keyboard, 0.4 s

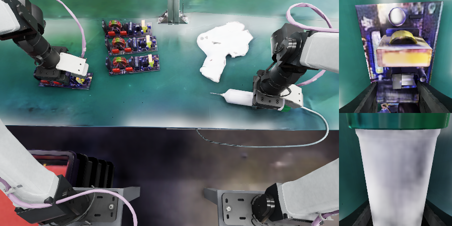R 257 549 227, 0 100 -1, -19 -1 -98, 41. L -345 549 317, 0 100 0, -8 0 -100, 40. Camera 567, -2 95 33, 100 2 0

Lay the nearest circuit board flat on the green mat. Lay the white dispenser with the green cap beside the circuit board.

R> a6 r12 q1 x3 L> d34 r21 s24 x4
